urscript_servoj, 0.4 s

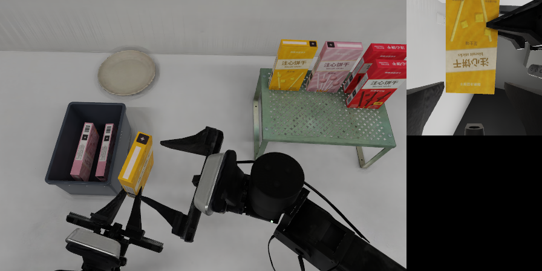R joints 51 76 73 -1 -22 -11, 231 75 355, 27 96 -8, -96 26 -11, 88. L joints -67 38 23 27 -51 19, 226 132 270, 96 -26 9, 24 95 18, 17. Camera 62 -6 784, 48 3 -88, 4 -100 -1
servoj([0.8983, 1.3301, 1.2668, -0.0226, -0.3900, -0.1847]) # right
rq_move(1) # right
servoj([-1.1740, 0.6679, 0.4073, 0.4628, -0.8914, 0.3401]) # left
rq_move(207) # left

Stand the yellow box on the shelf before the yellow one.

servoj([0.9047, 1.3445, 1.2751, -0.0132, -0.3795, -0.1861]) # right
servoj([-1.1943, 0.6723, 0.4017, 0.5390, -0.9116, 0.3878]) # left
rq_move(227) # left
